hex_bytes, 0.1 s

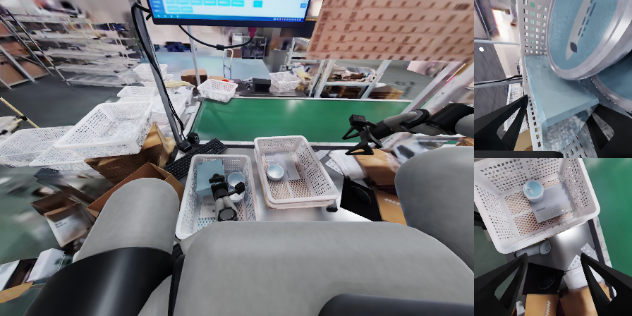R 476 363 427, -40 88 26, 31 -14 94, 89. L -83 559 357, -27 40 87, 18 91 -37, 89. Base. Camera 677, 1 73 69, 100 -2 0

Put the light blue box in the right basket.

8008008008008008000027FB7F080F80D7FB800002800800800
